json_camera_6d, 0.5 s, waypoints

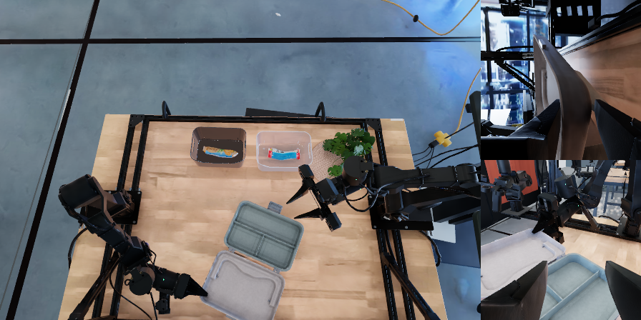R 145 133 815, -89 44 4, -40 -84 36, 40. L -107 386 874, 92 38 12, -26 36 90, 24. Camera 1066, -1 -39 -92
{"right": {"position": [0.145, 0.133, 0.815], "rotation": [-0.198, -0.306, -0.931, -0.400, -0.842, 0.361], "gripper": 0.040}, "left": {"position": [-0.107, 0.386, 0.874], "rotation": [-0.298, 0.855, -0.426, -0.260, 0.356, 0.897], "gripper": 0.024}}

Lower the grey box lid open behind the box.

{"right": {"position": [0.145, 0.133, 0.815], "rotation": [-0.199, -0.307, -0.931, -0.400, -0.842, 0.363], "gripper": 0.040}, "left": {"position": [-0.106, 0.390, 0.888], "rotation": [-0.297, 0.895, -0.334, -0.224, 0.275, 0.935], "gripper": 0.018}}
